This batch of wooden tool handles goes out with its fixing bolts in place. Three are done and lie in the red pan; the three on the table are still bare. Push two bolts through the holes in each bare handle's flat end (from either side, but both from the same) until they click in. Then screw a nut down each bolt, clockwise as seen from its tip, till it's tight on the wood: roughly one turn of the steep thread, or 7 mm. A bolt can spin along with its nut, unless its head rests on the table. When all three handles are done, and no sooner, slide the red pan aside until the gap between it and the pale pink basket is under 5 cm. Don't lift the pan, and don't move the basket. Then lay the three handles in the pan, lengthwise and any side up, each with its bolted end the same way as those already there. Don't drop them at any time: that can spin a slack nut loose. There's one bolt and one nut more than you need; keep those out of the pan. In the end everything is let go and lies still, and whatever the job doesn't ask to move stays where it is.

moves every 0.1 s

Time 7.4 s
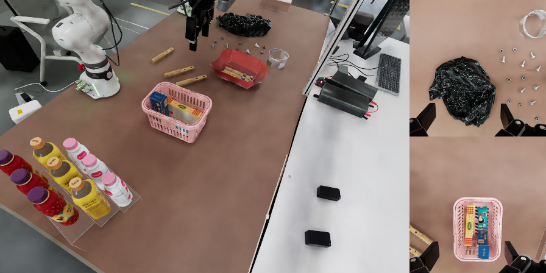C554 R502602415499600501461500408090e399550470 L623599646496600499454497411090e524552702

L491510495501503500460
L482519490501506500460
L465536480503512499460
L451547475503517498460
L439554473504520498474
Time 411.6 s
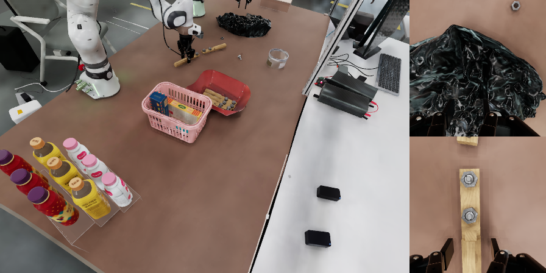C554 R484712551500600500566500425055e421561501 L579678668499600500401499516044e518563759

R498500499500500500460
R498500499500500500460
R498500499500500500462
R498500499500500500473
R498500499500500500473
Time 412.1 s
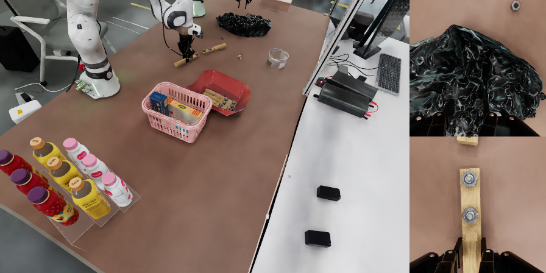C554 R484712551500600500566500425026e420561501 L579678668499600500401499516044e518563759

R498500499500500500473
R498500499
R498500499
R498500499
R498500499
R498487499
R499473499
R508455485501507500490
R518438472502514499490
R529430456504522499490
R534429446506526498490
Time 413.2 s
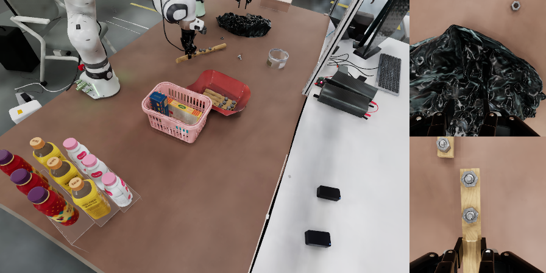C554 R490699543502600501556500417026e413556496 L579678668499600500401499516044e518563759

R535433441507528499490
R534437441508529499490
R535443443509530500490
R537447444509531500490
R541459443510532500490
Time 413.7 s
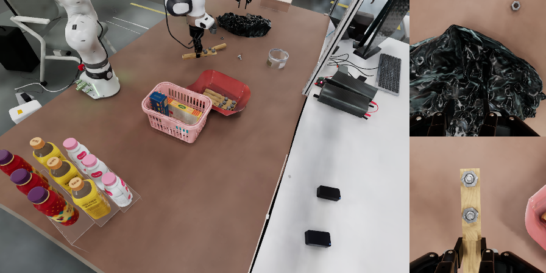C554 R504680518507600506520505402026e402551487 L579678668499600500401499516044e518563759

R547469442511533501490
R551480440513534501490
R554487439513535502490
R558493439514535503490
R561497441514534503490
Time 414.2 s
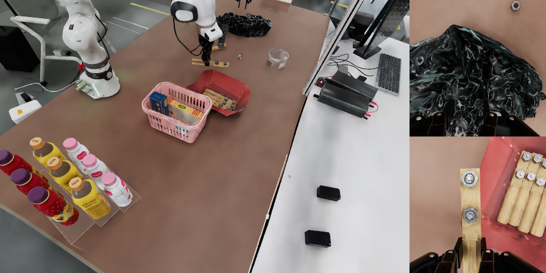C554 R518674491513598514476516404026e405551482 L579678668499600500401499516044e518563759

R561500446514531503490
R560502450513529503490
R549514467511521503490
R539524482509513502490
R528528497507506501490
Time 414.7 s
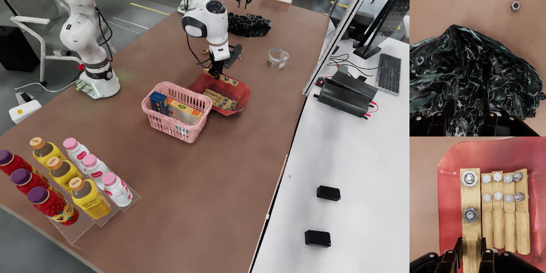C554 R530679473514597519447524418026e417556478 L579678668499600500401499516044e518563759

R522527504506503500490
R521517506505501499490
R520508506504500498490
R520500506504499497490
R520495506504499497490
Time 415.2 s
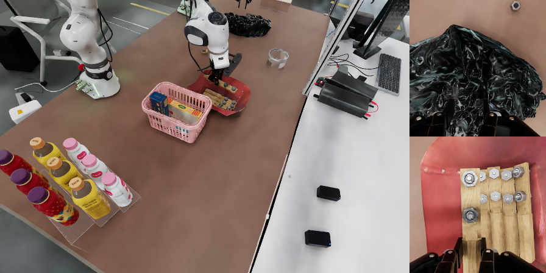C554 R530687473513597519445523420026e423559478 L579678668499600500401499516044e518563759

R520494505504499497490
R519494505504499497490
R519495505504499497490
R519495505504499497490
R518495505504499498490
R518495505504499498490
R518495505504499498490
R518495505504499498490
R518495505504499498490
R516496504503498498490
R512498503503497499490
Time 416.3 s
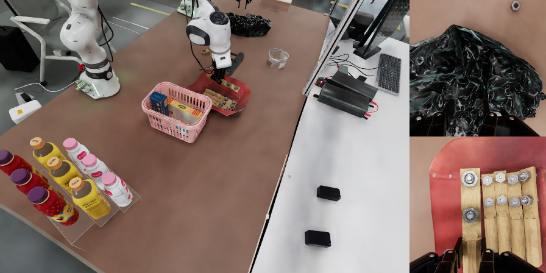C554 R534686474515597521445526421026e424560478 L579678668499600500401499516044e518563759

R507499501
R503499500
R502498500
R501497501
R501497501
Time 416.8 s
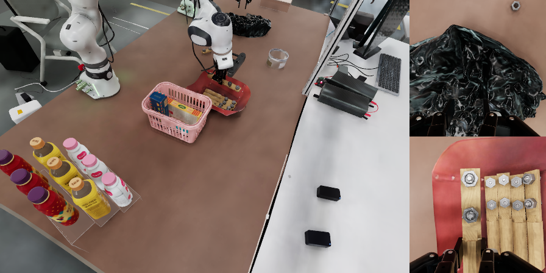C554 R535686474515596523446527421026e425561477 L579678668499600500401499516044e518563759

R500498501
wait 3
R501509502
R503520503
R504532504
R506541504
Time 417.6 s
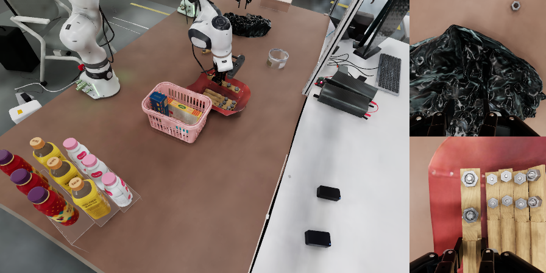C554 R535691476514596524446528420027e427562477 L579678668499600500401499516044e518563759

R507541502
R507537501
R506527499
R506518498
R505511498
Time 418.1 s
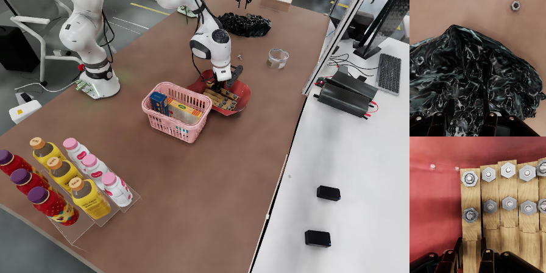C554 R535703477513596524446527420027e434568477 L579678668499600500401499516044e518563759

R505508498
R504507498
R504507498
R504505498
R503504498
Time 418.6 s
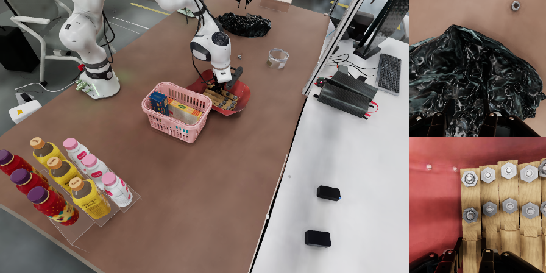C554 R536705477513596524446528420027e435569477 L579678668499600500401499516044e518563759

R503503498
R503503498
R502503498
R502503498
R502503498
R502503498
R502503498
R502503498
R500503498
R499502499
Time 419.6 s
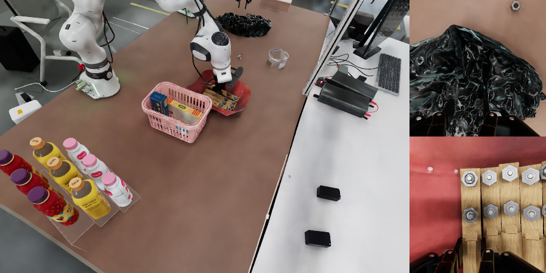C554 R537705476515596524446528420027e435569477 L579678668499600500401499516044e518563759

R499502499
R499502499
R499502499
R499502499
R499502499
R499502499
R499502499
R499500499499500500514
R500498500499500500510
R499498500499500500510
R498499499499500500505
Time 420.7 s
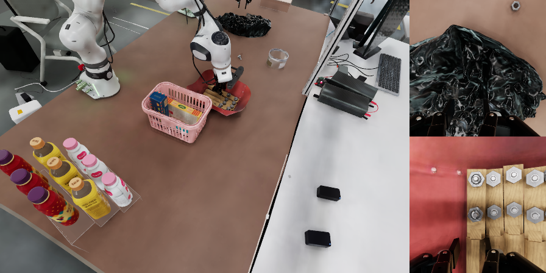C554 R537705476516596523447528420037e435569477 L579678668499600500401499516044e518563759

R496496499
R495492499
R494485497
R493477495
R493462495
R492448496
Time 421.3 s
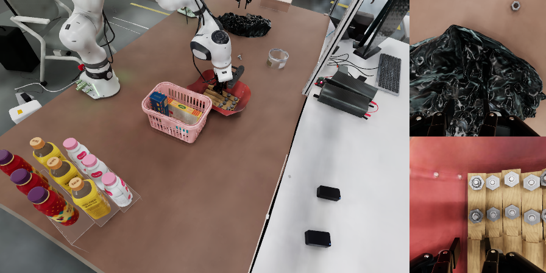C554 R538702475517596523447529420037e434568477 L579678668499600500401499516044e518563759

R490427502500498502500
R488411507499497502500
R486421532496491502500
R485438556493486502500
R484465579490481502500
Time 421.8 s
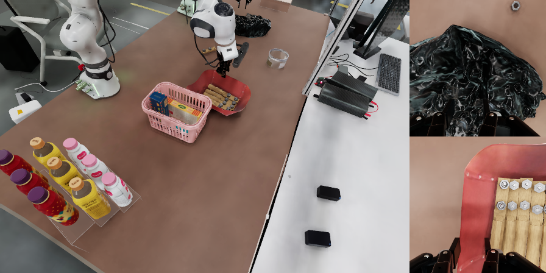C554 R539678484516596524458529414037e423559479 L579678668499600500401499516044e518563759

R484486592489478502500
R484497593488477502500
R486499588488477501500
R491502583488477501500
R496505581488477501500
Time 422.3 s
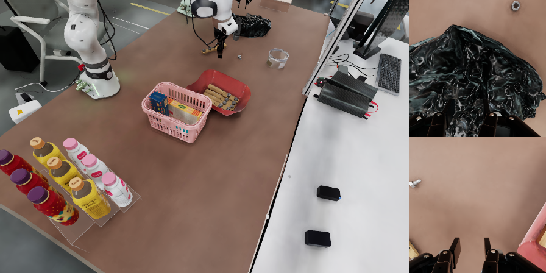C554 R534677522510598518489519402037e422560489 L579678668499600500401499516044e518563759

R500512581489477501500
R502518581489477502500
R503522581489477502500
R504523581488477502500
R505523581489477502500
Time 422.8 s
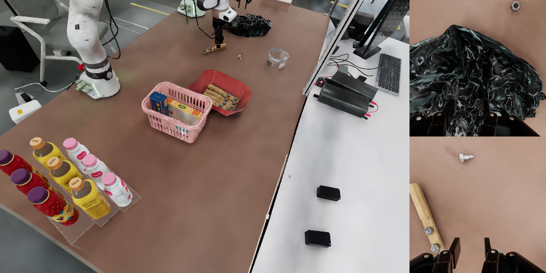C554 R531684555505599512522510403037e430568500 L579678668499600500401499516044e518563759

R506522581489477502500
R507520576489478502500
R509518571490478501500
R510519558491481501500
R511521547492484500500
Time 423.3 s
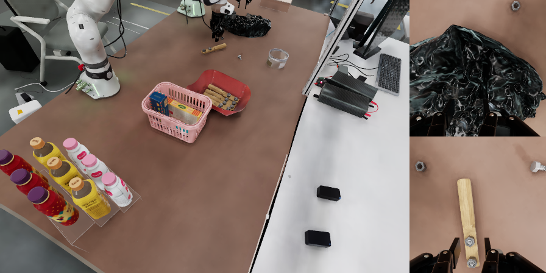C554 R530693585499600506548506412037e439584513 L579678668499600500401499516044e518563759

R511523527493490499500
R511523511493494499500
R510516500494497499500
R508507495494499498500
R507498494494499498500
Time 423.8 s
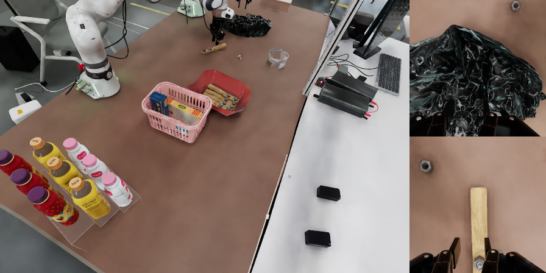C554 R531703591498600505554505416037e443594518 L579678668499600500401499516044e518563759

R505493494494500498500
R505492494494500498500
R504493494494500498500
R503494494494500498500
R503494493494500498500
R503494493494500498500
R503494493494500498500
R503494493494500498500
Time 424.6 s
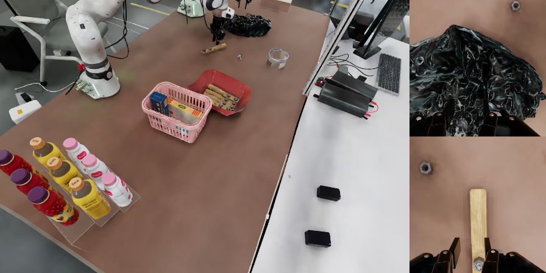C554 R532702591498600504554505416037e443595519 L579678668499600500401499516044e518563759

R503494493494500498500
R502495495495500498500
R501496498497501499500
R500498500
hold
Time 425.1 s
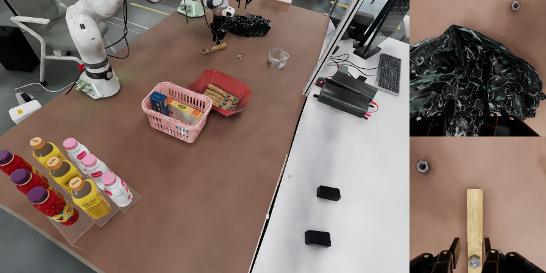C554 R533701590499600501555502417037e443595519 L579678668499600500401499516044e518563759

hold
hold
hold
hold
hold
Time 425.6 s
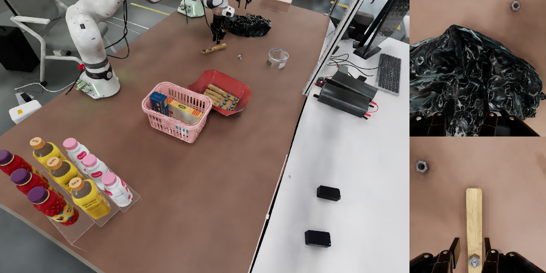C554 R532701590499600500554501416037e443595519 L579678668499600500401499516044e518563759

hold
hold
hold
hold
R501509500500500500519
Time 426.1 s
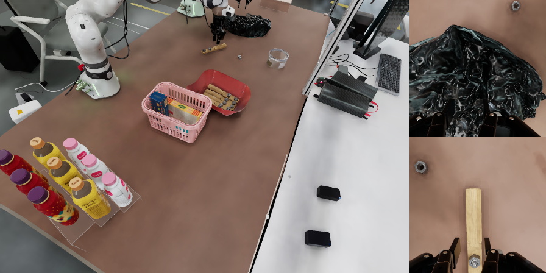C554 R533701590499600500554500416037e443595519 L579678668499600500401499516044e518563759

R502517500500500500519
R502525500500500500518
R503530501500500499505
R504527503
R504523504
